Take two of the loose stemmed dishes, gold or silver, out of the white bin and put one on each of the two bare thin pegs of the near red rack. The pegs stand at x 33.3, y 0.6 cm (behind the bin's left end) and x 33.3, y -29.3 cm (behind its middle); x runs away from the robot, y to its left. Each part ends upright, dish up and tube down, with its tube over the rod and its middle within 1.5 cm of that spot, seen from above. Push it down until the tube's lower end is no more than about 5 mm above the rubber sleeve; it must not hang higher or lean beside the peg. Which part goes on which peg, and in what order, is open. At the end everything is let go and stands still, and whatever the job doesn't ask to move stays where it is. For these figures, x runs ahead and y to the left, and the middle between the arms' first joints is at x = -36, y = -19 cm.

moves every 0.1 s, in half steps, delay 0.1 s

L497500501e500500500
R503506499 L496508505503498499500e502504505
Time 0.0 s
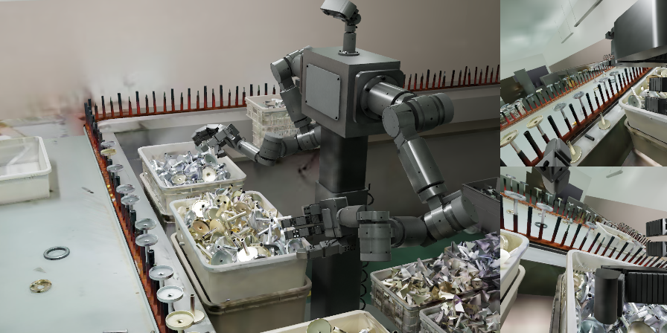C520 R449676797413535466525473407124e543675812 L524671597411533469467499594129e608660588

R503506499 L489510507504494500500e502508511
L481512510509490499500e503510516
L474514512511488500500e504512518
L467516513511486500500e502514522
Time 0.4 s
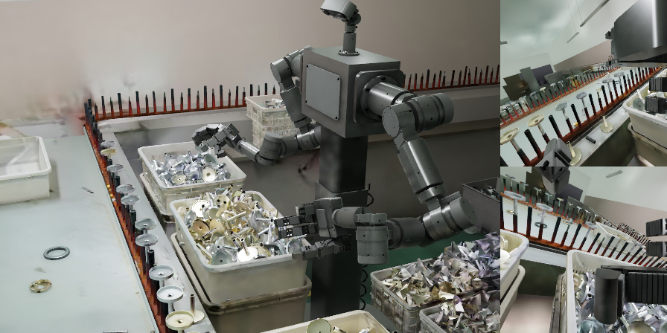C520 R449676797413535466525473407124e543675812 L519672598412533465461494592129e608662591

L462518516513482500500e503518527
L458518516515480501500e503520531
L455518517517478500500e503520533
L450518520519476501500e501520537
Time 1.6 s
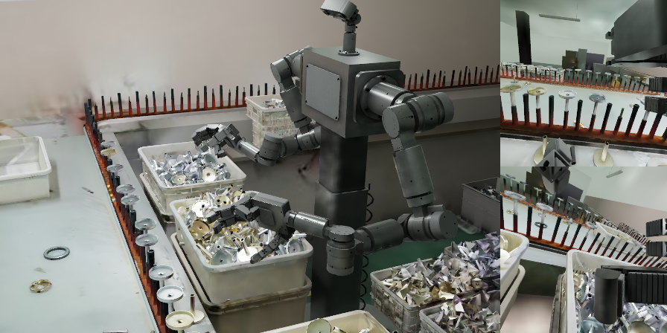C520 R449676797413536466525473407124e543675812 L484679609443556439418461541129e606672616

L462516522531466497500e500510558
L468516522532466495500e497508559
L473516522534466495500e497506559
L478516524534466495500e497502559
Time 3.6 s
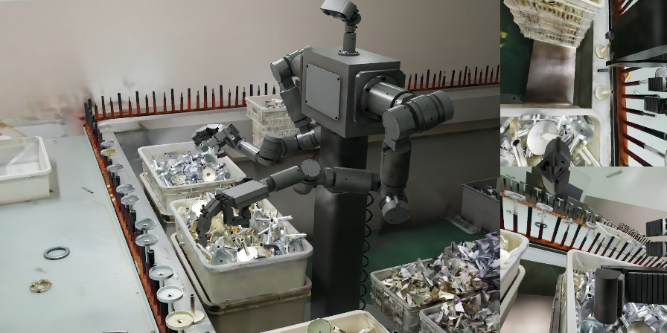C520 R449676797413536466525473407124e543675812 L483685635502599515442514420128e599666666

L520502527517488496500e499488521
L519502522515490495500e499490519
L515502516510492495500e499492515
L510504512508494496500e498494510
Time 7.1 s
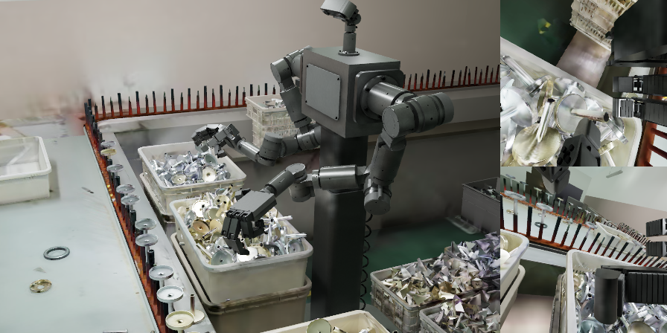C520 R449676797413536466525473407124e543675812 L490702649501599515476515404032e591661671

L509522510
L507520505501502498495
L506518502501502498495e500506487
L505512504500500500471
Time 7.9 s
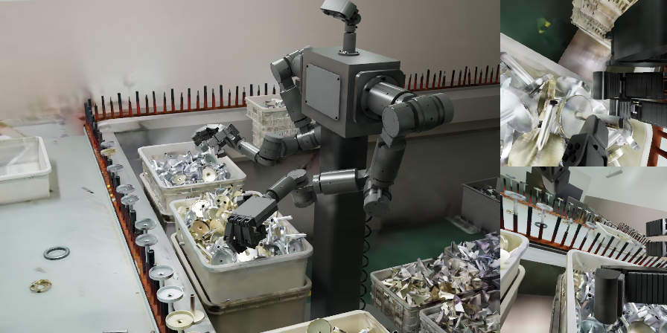C520 R449676797413536466525473407124e543675812 L491706649501599515476514404000e591662669

L501494503
L501484498
L501480496
L501478498
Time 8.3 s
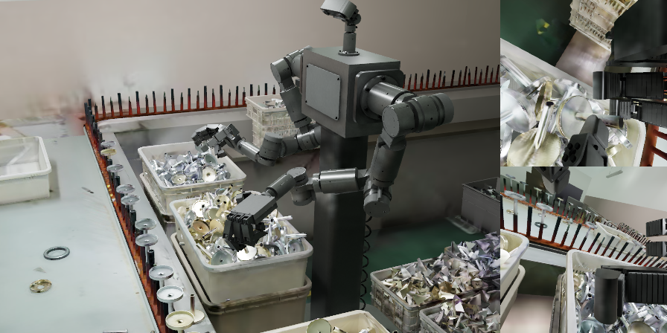C520 R449676797413536466525473407124e543675812 L490703648501599514475514404000e591662669

L499480497
L499480497
L499478497
L501484498
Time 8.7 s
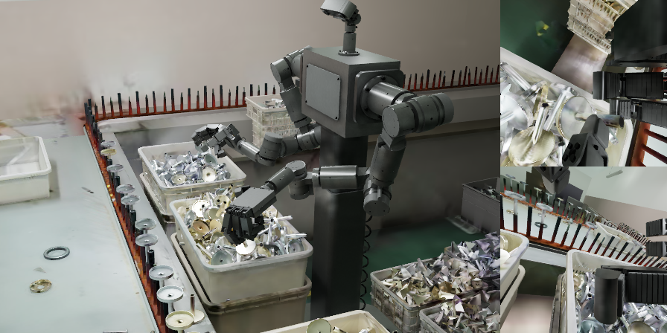C520 R449676797413536466525473407124e543675812 L489697646501599514476513404000e591662670

L501484503
L502480505
L502478505
L502478505
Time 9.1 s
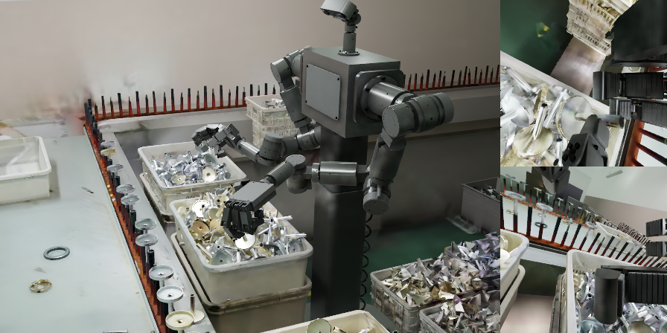C520 R449676797413536466525473407124e543675812 L489692645501599514476513404000e590661671

L502478505e496500499
L502478505e495500496
L502480505
L502492505
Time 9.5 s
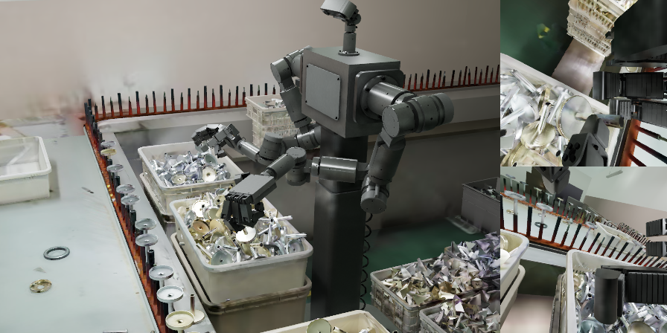C520 R449676797413536466525473407124e543675812 L490687646501599514475514404000e590660671

L502502505
L503504503
L503504503
L503506503
L503506503
L502504505
L502504505
L501504503
L501504503
L502504505
L502506505
L503506503
L502504507502500501500e502500501
L494502515509500505500e498500499
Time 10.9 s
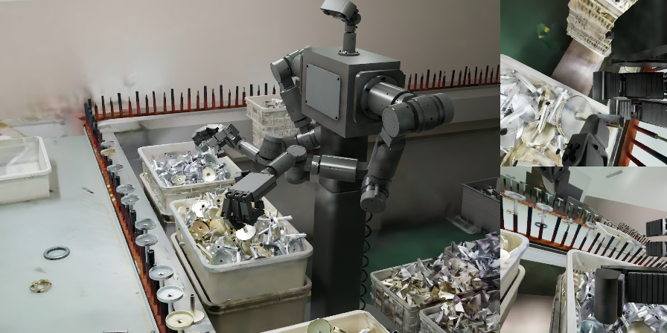C520 R449676797413536466525473407124e543675812 L489686646500599515476514404000e589660671

L485500524515498510500e494500498
L479500535522496517500e489500494
L473496543528496521500e486502491
L469492548534494523500e483500487
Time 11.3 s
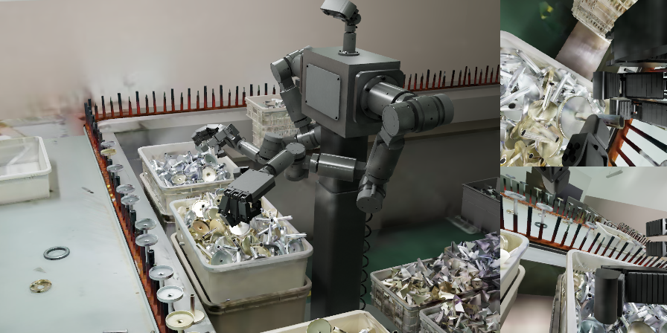C520 R449676797413536466525473407124e543675812 L485685652489595528476525406000e588660670

L466488551537492527500e480500486
L465484555539492527500e480500486
L466482556541490528500e478498483
L469482555543490529500e475498482
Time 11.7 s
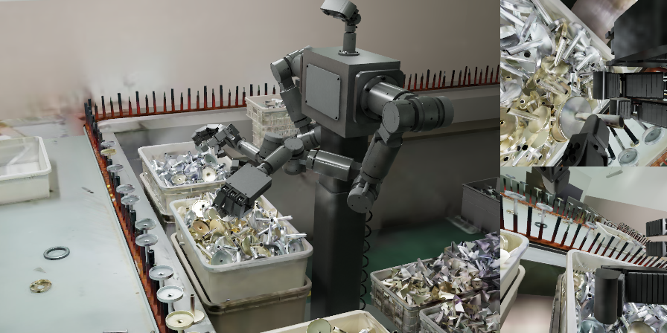C520 R449676797413536466525473407124e543675812 L476680665463574556474549417000e582660666

L471480549541488526500e475498480
L473480543540488524500e473494481
L477482538539488521500e473494481
L481484529538486518500e473494481
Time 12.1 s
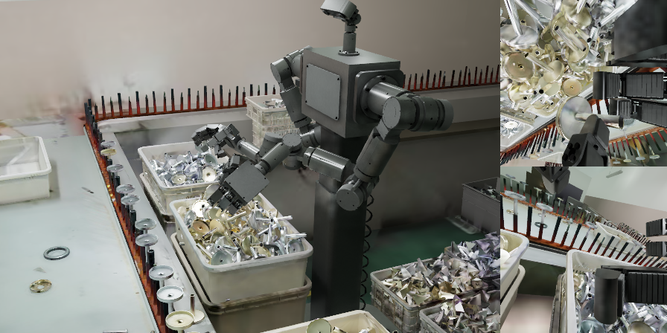C520 R449676797413536466525473407124e543675812 L469675674444544570469568433000e576659662

L483484522534486517500e475492482
L487488517530486516500e477492483
L491492512527486514500e478492485
L493496506522486510500e481492487
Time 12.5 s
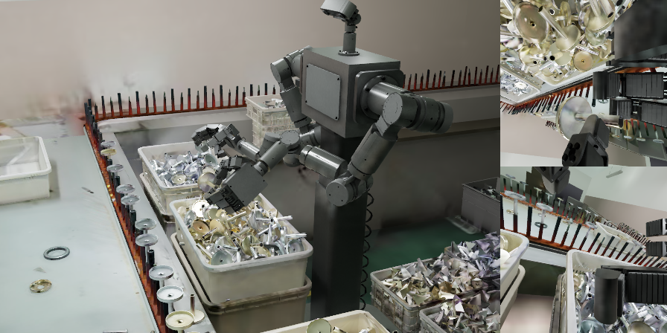C520 R449676797413536466525473407124e543675812 L466671677431518570466578447000e571658658

L495498502519488507500e483492489
L497498501515490506500e488494491
L499500502511492504500e493496495
L501504503506496502500e497500497
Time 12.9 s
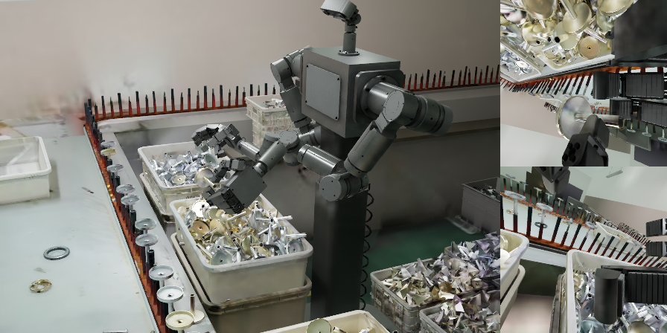C520 R449676797413536466525473407124e543675812 L465670677425507566466582453000e568656656

L501504503e501502498
L503504503
L503506503
L503506503
L503504503
L503504503
L503504503
L503504503
L501504503
L501504503
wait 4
R494500493500496500500e497500501
R478500473498488499500e489502502
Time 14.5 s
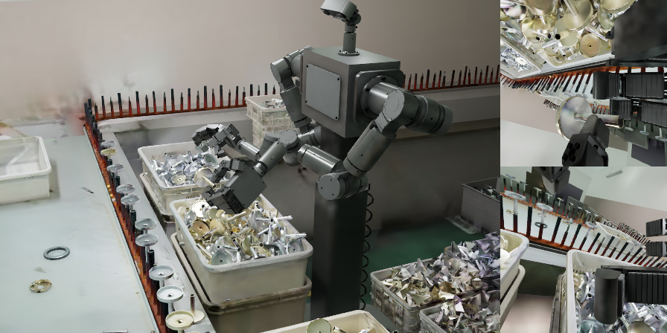C520 R449676796413536466525473407124e542675812 L464670677424505565466582454000e567656655

R461502443494476498500e476502502
R447502414493464497500e466502505
R441502388493456497500e457502505
R443498366491448497500e449500506
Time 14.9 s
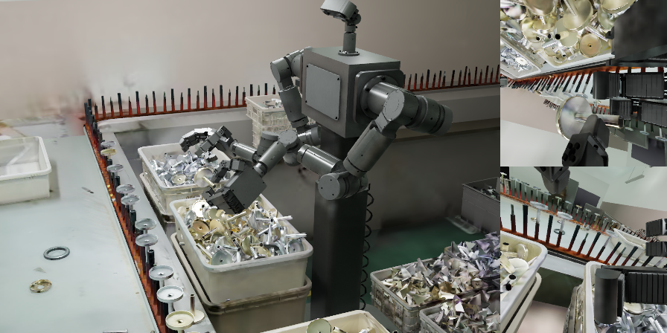C520 R440677782423536447544469416124e538675813 L464670677424505565466582454000e567656655

R452496348489440496500e443498511
R467490336489436496500e438494511
R488484331487434495500e434492510
R509480333485432494500e434488510
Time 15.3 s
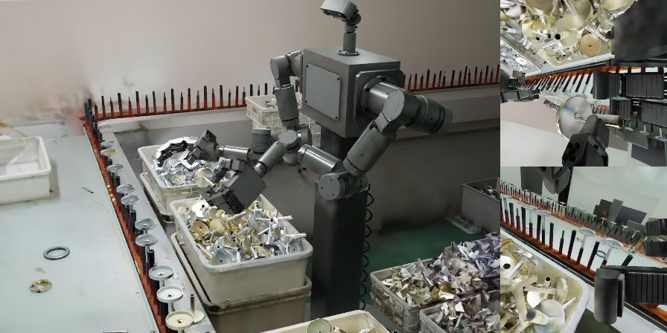C520 R431676747457531415575461447124e525675814 L464670677424505565466582454000e567656655

R529478342487434495500e436484510
R549474358488438493500e439482509
R560472379486442493500e443480509
R563472400486446493500e450480509
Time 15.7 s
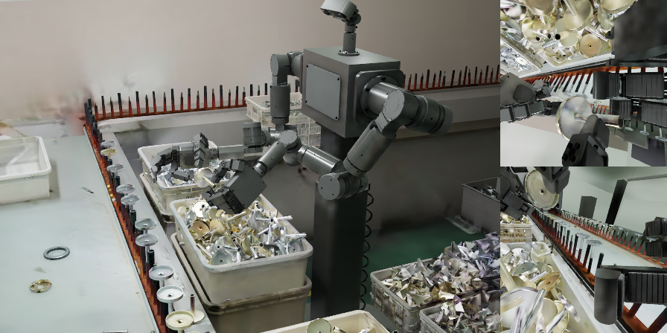C520 R441669711510520402588453499124e511671816 L464670677424505565466582454000e567656655

R561474422489454494500e457482507
R555478444491464495500e464484506
R544484463495474496500e473486505
R524490481497486497500e484492503
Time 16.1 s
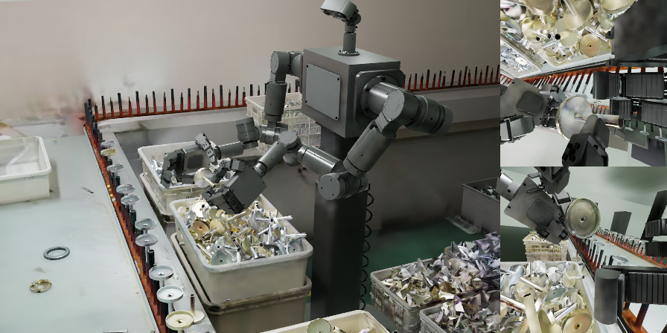C520 R453664697538513408582450527123e503668818 L464670677424505565466582454000e567656655

R507496494e496498500
hold
hold
hold
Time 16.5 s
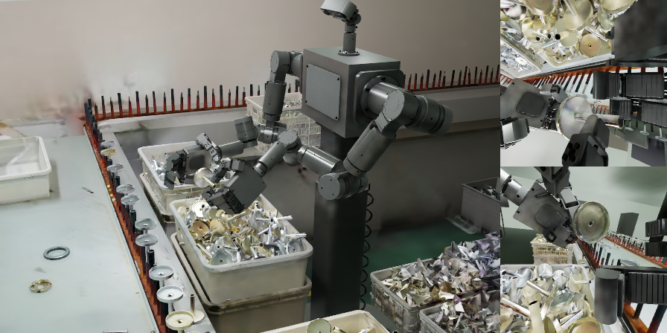C520 R454664696540512409581450529123e502667818 L464670677424505565466582454000e567656655

hold
R505502493500500500460
R509502488500500500460
R509502488500500500505
R506502489e539516482
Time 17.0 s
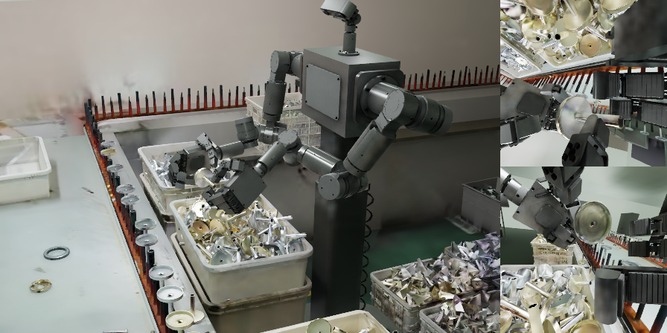C520 R455664695540512409582450529081e503668816 L464670677424505565466582454000e567656655

R506502489e543518482
R508500490
R505500491
R503502493
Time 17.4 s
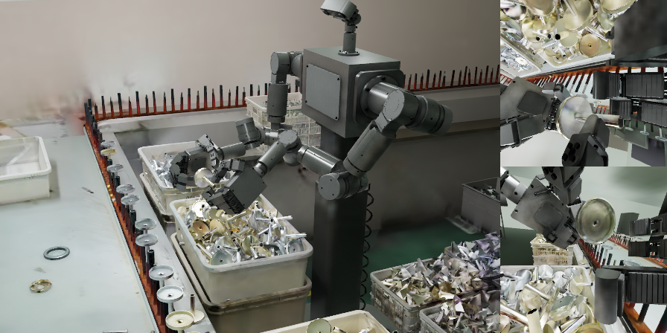C520 R456664693540512409582450529081e508670813 L464670677424505565466582454000e567656655

R503502493e526508486
R505500493e531510486
R504500495
R504500495
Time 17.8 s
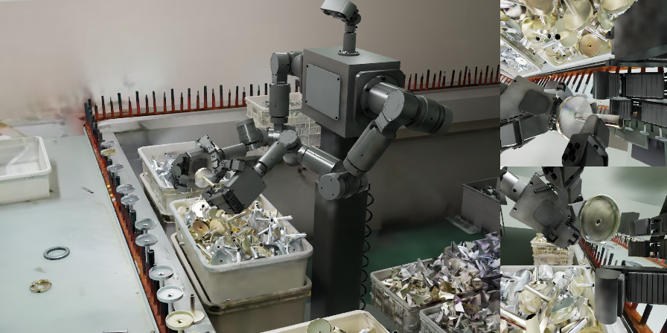C520 R457665691540512409582450529081e511671811 L464670677424505565466582454000e567656655

R504500495
R501500496
R501502496e518504492
R501502496e522506491
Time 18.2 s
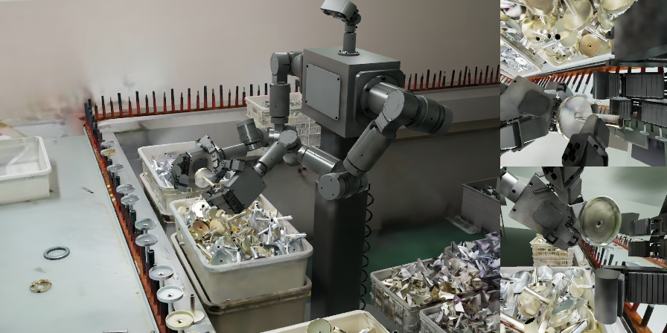C520 R457665690540512409582450529081e513671810 L464670677424505565466582454000e567656655

R503500497
R503500497
R501500496
R502500494
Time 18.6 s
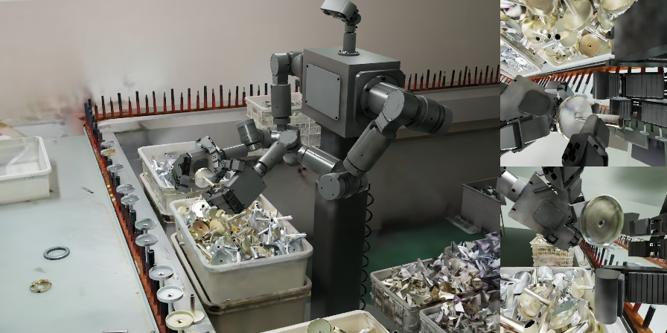C520 R458665690540512409582450529081e515672809 L464670677424505565466582454000e567656655

R504502495
R503502497
Re515502493
R501500498500500500463e515502495
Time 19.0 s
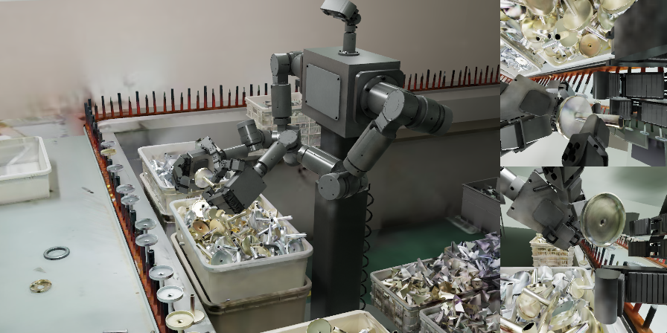C520 R459665689540513409582450529081e516672808 L464670677424505565466582454000e567656655

R501498498498500499463
hold
hold
hold
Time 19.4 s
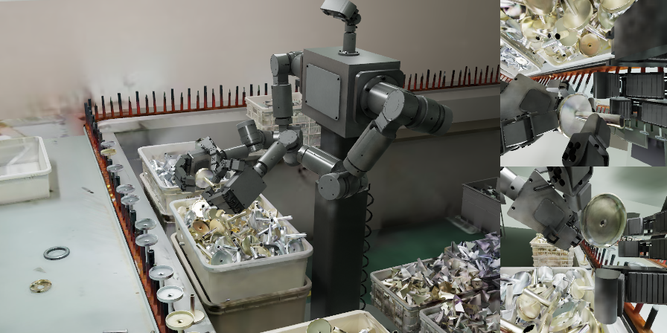C520 R458665689540512409582450529052e517672807 L464669676424505565466582454000e567656655

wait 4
L500500500500500500537
L500500500500500500537
L500500500500500500516
hold
hold
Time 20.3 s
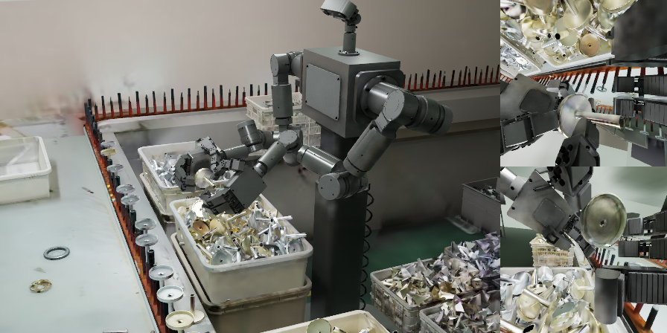C520 R458665689540512409582450529052e517672807 L464669676424505565466582454034e567656655

hold
L503500493500500500508
L507498488500500500508
L509500486
L507500488
L507500488e521512506
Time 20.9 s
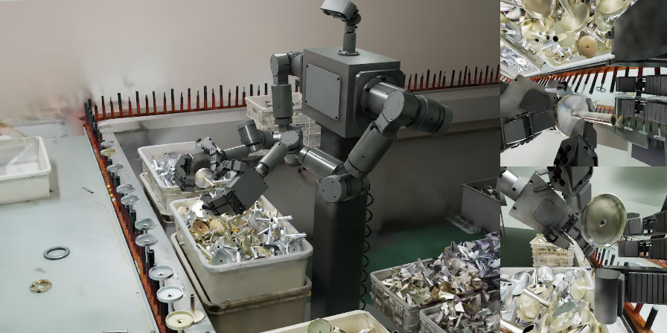C520 R458665689540512409582450529052e517672807 L466669674425505565466582454040e568657654

L506500489e522512510
L505502491
L505500493
L505500493
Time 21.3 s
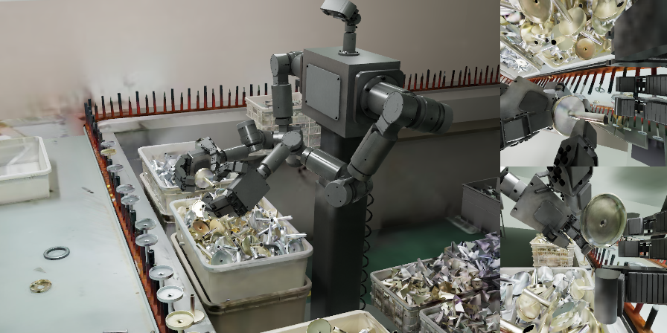C520 R458665689540512409582450529052e517672807 L467670672425506565466582454040e571659654

L505500493500500500540
L504500495500500500540e514506507
L504500495500500500525e515506510
L503500493500500500513
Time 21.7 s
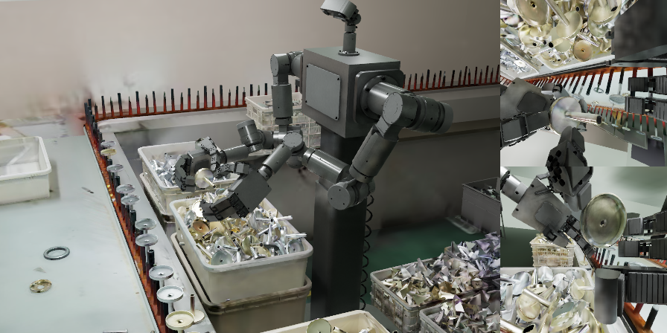C520 R458665689540512409582450529052e517672807 L468670670425506565466582453085e573660654

L502500494500500500505
L503500497
L503500497
L501500496
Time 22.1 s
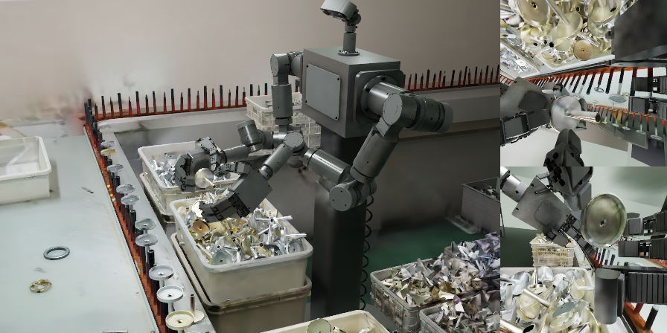C520 R458665689540512409582450529052e517672807 L468670670425506566466582454089e574661654

L501500496e512504509
L503500497e514504509
L504500495
L501500496
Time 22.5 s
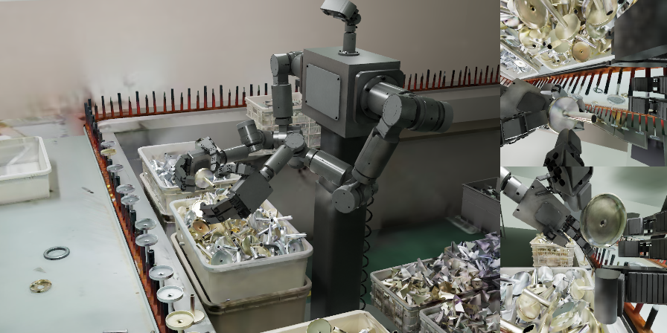C520 R458665689540512409582450529052e517672807 L469670669425506565466582454089e575662655

L501500496
L503498497
L501500496
hold
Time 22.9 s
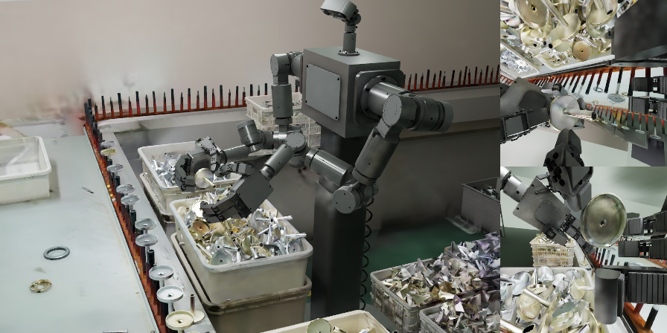C520 R458665689540512409582450529052e517672807 L469669668425506566466582454089e576662654

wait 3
R498502499502500501500e496498500
R495508496507498505500e490496498
R491514490515496510500e483494494
R486520486520494514500e474490490
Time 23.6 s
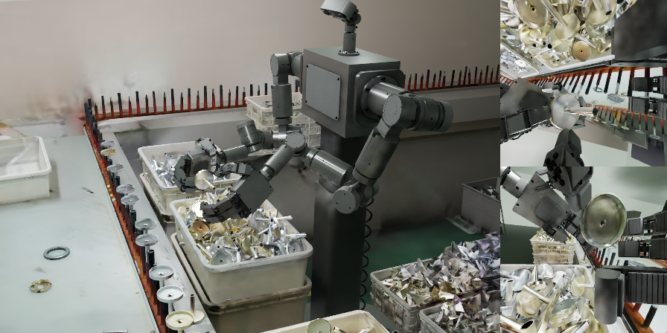C520 R458667688540517410583451528052e516671807 L469669668425506565466582454089e576662654

R480524486525492518500e467486490
R471528485530492524500e462482488
R464528487533492525500e457478484
R456528492536492528500e455474483
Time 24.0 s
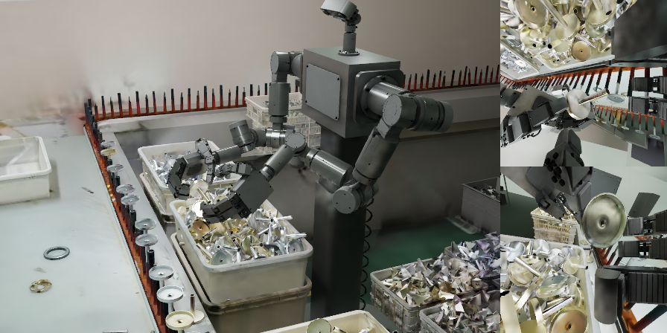C520 R453673685541542419588459523052e509668804 L469669668425506565466582454089e576662654

R448524496538492529500e451470484
R442522500540492530500e449466483
R437516504539492532500e451464484
R430510510541494532500e453462483
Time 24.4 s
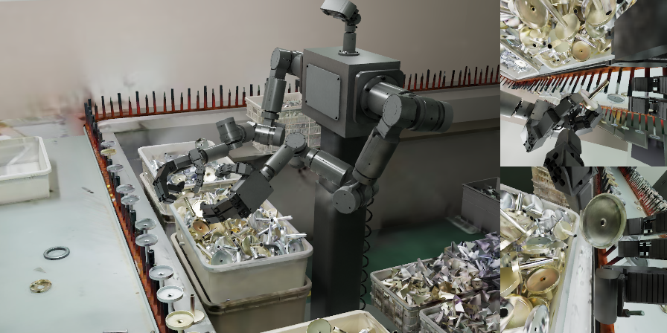C520 R440679684529577443596477518052e497660800 L469669668425506565466582454089e576662654

R426502515539494532500e455458483
R425496517536494530500e456458486
R427488520534496528500e460458487
R428482522533496527500e464458489
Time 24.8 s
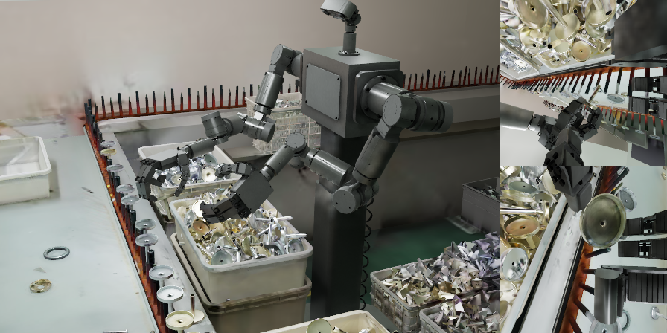C520 R423680689509595471598496517052e488652797 L469669668425506565466582454089e576662654

R434478522529496526500e467460490
R440478523526498522500e471464491
R448478519522500517500e478468492
R458478514518500515500e484474492
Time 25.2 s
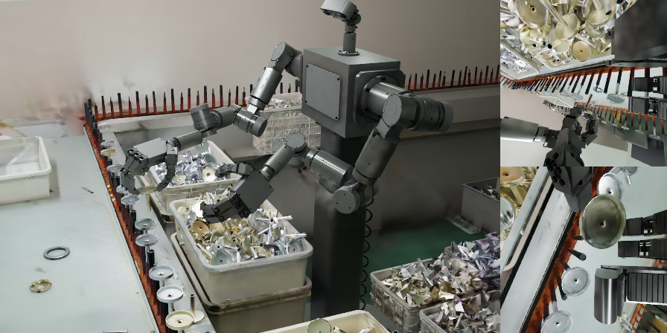C520 R411676693494599489598508520052e482645795 L469669668425506565466582454089e576662654

R472482511511498511500e487480495
R485490507507500505500e492488499
R496496500e497494497
hold
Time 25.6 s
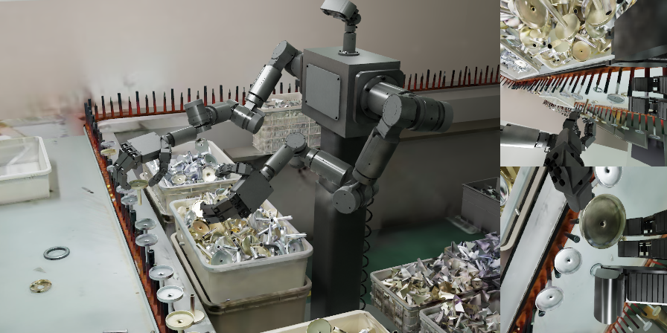C520 R406673696488599497597512520051e480641794 L469669668425506565466582454089e576662654

hold
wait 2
R498508495
R495516492
R495516490
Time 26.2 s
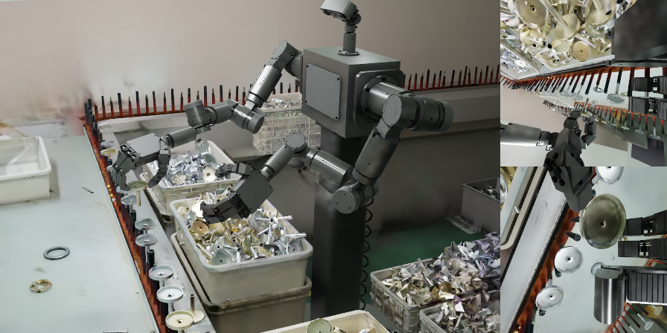C520 R405675695488599498597513520051e480641793 L469669668425506565466582454089e576662654

R495516490
R497514490
R496512492
R496510494
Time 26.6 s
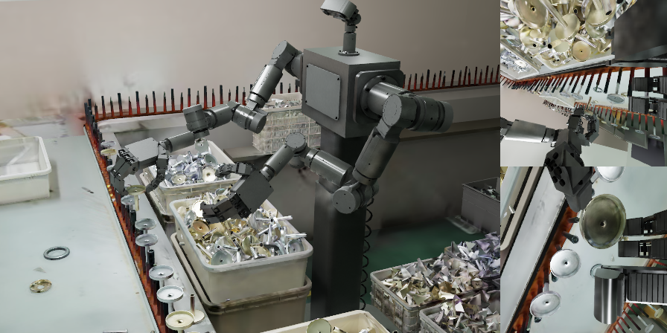C520 R404678693488599498597513520051e482641790 L469669668425506565466582454090e576662654

R498510495
R498510495
R498508495
R498506495
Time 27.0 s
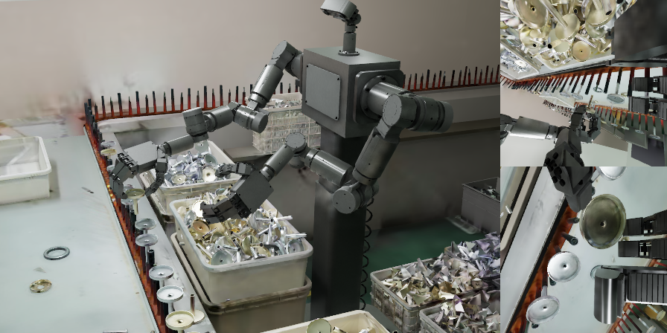C520 R403680692488599498597512520051e483641788 L469669668425506565466582454090e576662654

R500506496
R499506497
R499506497
R499504497
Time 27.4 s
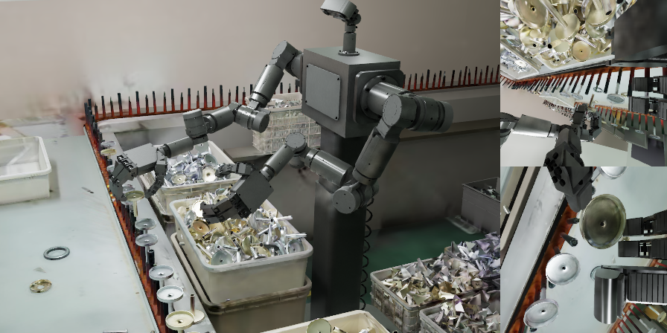C520 R403682692488599498597512520051e484640786 L469669668425506565466582454090e576662654

R499504497
R499504497
R499504497
hold
